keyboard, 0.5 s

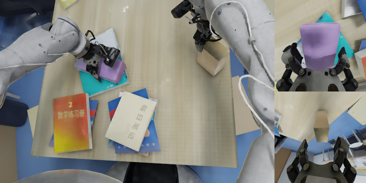R 91 679 339, 9 99 -11, 78 0 63, 92. L -310 822 334, 31 94 -14, -42 0 -91, 121. Camera 869, -21 94 25, 98 22 0

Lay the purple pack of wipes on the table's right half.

L> w2 x52
